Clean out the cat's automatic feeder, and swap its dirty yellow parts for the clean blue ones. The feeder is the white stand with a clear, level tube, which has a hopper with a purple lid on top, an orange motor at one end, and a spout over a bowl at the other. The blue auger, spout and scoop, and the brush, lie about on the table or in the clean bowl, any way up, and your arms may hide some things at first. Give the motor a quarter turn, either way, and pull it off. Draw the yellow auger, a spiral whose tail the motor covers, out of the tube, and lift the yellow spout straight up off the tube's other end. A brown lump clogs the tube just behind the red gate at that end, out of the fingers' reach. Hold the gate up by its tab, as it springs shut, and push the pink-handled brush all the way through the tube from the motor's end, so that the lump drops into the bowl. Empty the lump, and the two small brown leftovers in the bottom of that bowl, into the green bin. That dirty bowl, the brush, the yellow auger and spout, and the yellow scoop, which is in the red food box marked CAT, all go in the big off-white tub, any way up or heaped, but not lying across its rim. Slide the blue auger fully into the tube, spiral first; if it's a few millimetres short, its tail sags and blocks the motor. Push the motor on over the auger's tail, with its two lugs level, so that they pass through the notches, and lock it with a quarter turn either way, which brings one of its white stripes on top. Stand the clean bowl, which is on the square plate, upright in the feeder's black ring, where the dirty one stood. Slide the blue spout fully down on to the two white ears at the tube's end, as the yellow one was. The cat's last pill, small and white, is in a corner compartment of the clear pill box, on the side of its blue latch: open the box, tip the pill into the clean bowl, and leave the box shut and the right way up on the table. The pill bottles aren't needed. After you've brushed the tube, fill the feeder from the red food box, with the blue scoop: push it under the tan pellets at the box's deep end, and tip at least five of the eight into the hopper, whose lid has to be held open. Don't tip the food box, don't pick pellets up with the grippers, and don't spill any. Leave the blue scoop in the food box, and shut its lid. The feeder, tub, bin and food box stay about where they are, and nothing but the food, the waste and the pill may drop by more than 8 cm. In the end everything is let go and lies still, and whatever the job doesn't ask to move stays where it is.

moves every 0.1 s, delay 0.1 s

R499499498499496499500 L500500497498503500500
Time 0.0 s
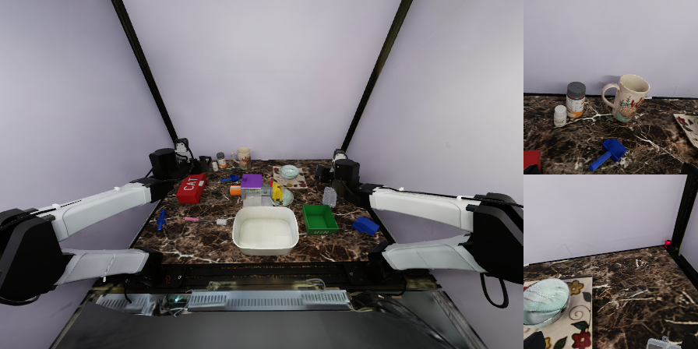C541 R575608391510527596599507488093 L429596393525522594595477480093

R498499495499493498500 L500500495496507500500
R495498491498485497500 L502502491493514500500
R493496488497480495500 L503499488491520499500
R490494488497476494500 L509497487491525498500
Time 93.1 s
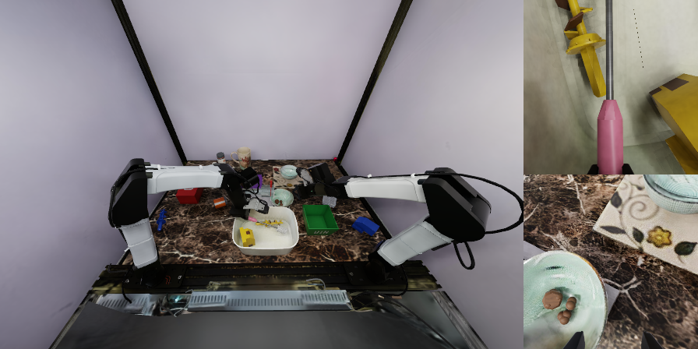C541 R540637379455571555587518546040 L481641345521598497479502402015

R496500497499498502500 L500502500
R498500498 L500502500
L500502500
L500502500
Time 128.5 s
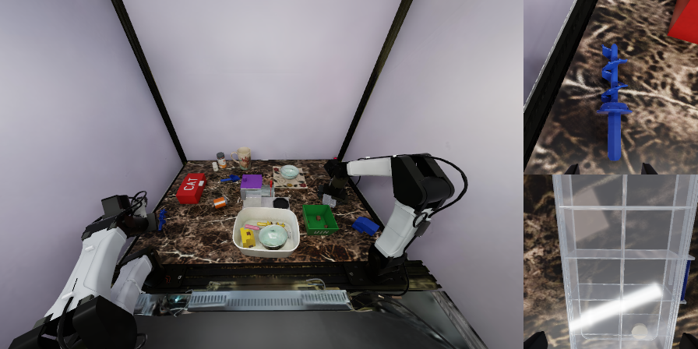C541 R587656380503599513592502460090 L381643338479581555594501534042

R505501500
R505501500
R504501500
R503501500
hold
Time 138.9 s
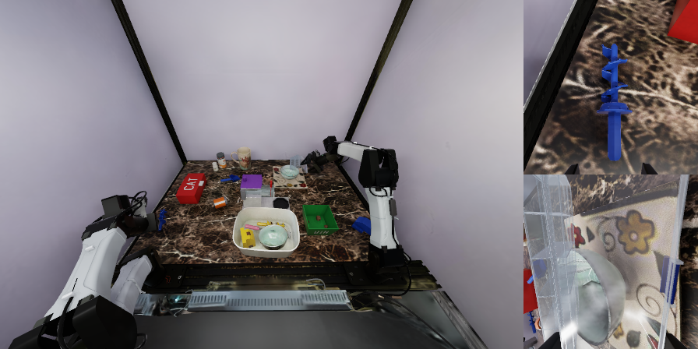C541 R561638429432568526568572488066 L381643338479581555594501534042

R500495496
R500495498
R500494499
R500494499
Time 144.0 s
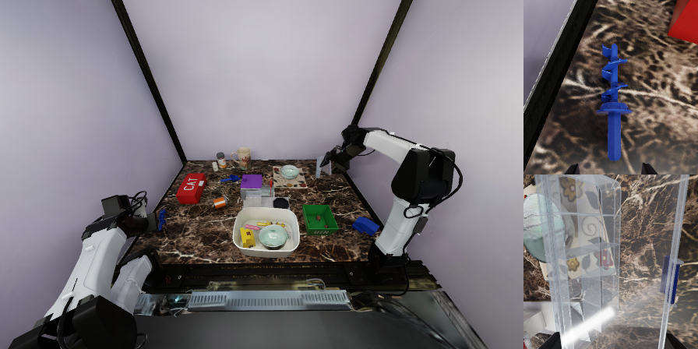C541 R583622397468591527588539473066 L381643338479581555594501534042

R540536460491506478500
R533530473493505482500
R531531475494505482500
R530533473493505481500
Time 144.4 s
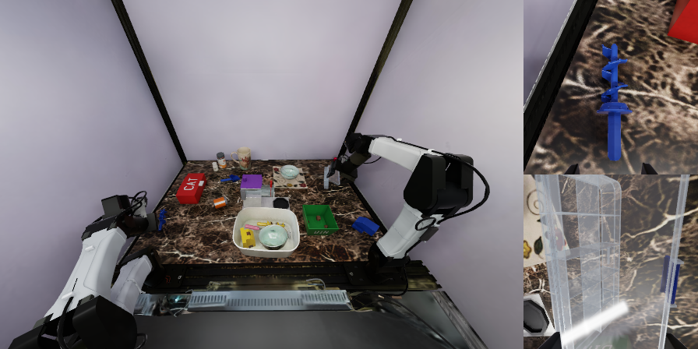C541 R588626389479595524591528468066 L381643338479581555594501534042

R531540464491506479500
R528542465490507478500
R526543470491507477500
R520541482493506481500
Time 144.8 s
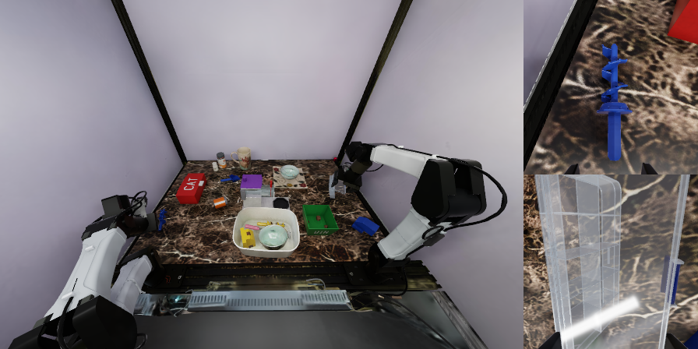C541 R593634378493598517592513464066 L381643338479581555594501534042

R517539490495505485500
R511532499498505489500
R505530504498504492500
R499530505498503494500
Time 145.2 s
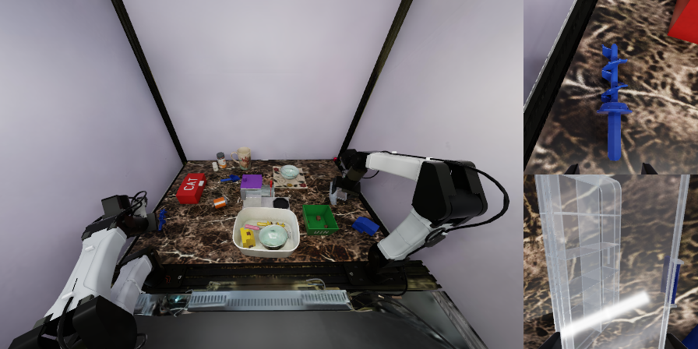C541 R594640377499599517592507462066 L381643338479581555594501534042

R497533505497503495500
R498537502496503496500
R498538501495503496500
R502534498495502496500
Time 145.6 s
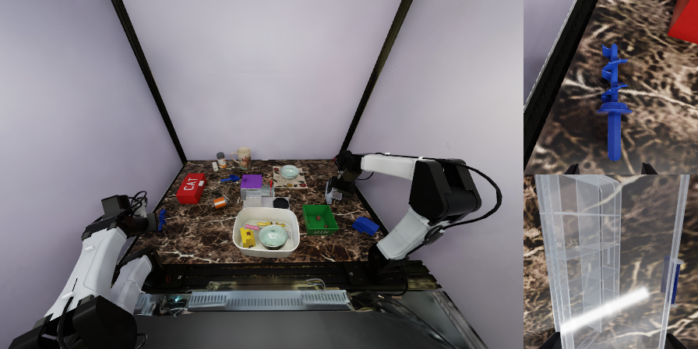C541 R590644379498598519592509462066 L381643338479581555594501534042

R502533498495502497500
R503533496495502496500
R504535495494502496500
R505534493494502496500
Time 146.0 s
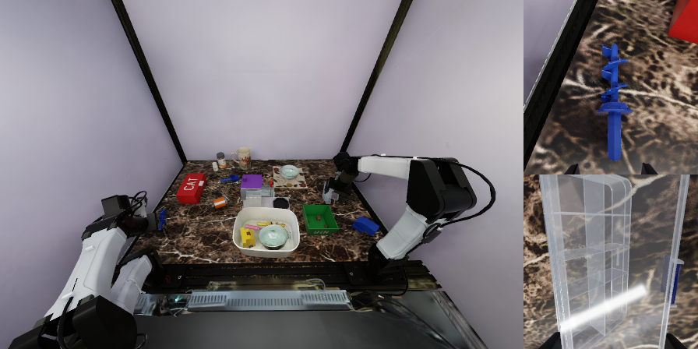C541 R588646382496598522592512462066 L381643338479581555594501534042

R506534491493502496500
R506533491493502496500
R506533492493502496500
R505534492493502496500
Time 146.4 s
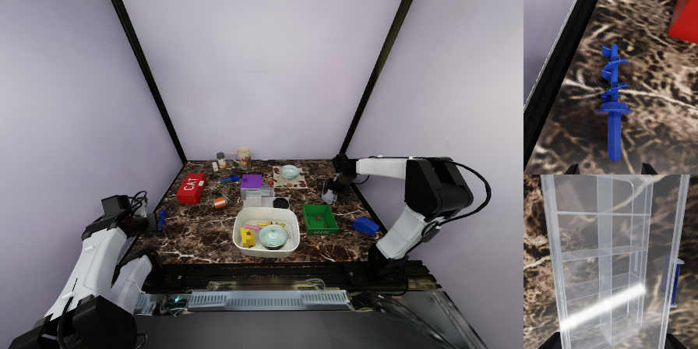C541 R587649382496597522591513461066 L381643338479581555594501534042

R506531491493502496500
R506528490493502495500
R507525490494502495500
R508525489494501495500
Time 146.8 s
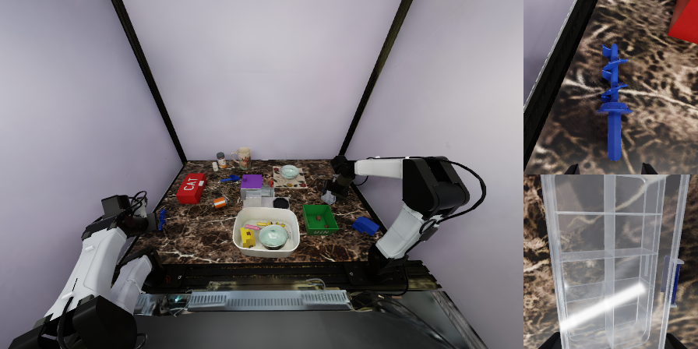C541 R587650383495597522591513461066 L381643338479581555594501534042

R508525489493501495500
R508524489493501495500
R508523489493501495500
R508523489493501495500
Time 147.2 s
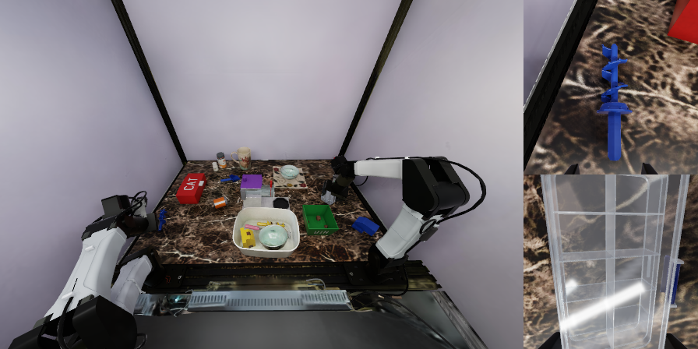C541 R587651382495597522591513461066 L381643338479581555594501534042

R508523489493501495500
R509523489493501495500
R509523489493501495500
R508521490494501495500
R507517492495501495500
R507515493496501496500
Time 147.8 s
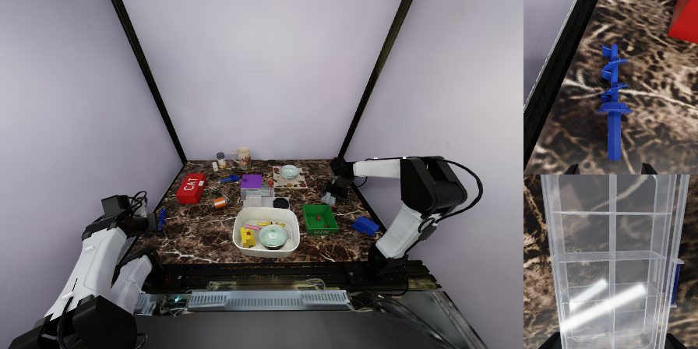C541 R587653381495598520591512461066 L381643338479581555594501534042

R507515493495501496500
R507515493495501496500
R507515493495501496500
R507515493496501496500
R507515493496501496500
R507514493496501496500
R507511495497501496500
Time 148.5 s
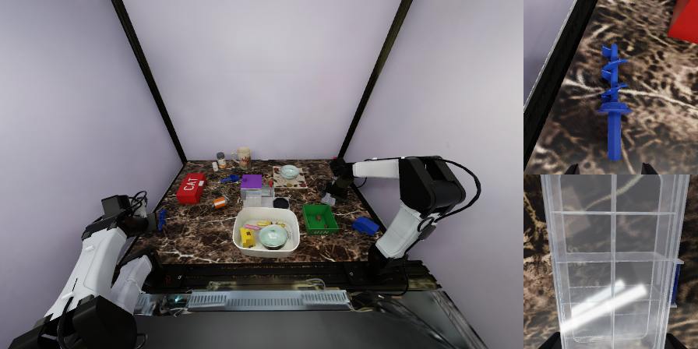C541 R587654381496598519591512461066 L381643338479581555594501534042

R507509496497501496500
R506509496497501496500
R507509496497501496500
R507509496497501496500
R506509496497501496500
R506509496497501496500
R507509496497501496500
R507508496498501496500
R506508496498501496500
R506508496498501496500
R506508496498501496500
R506508496498501496500
R507508496498501496500
R506508496498501496500
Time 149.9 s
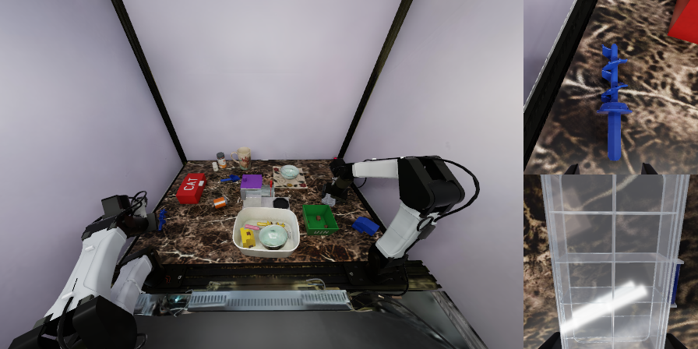C541 R587655380497598518591510461066 L381643338479581555594501534042

R505506497498501497500
R504504498498501498500
R504504498
R504504498
R504504498
R504504498498501498526
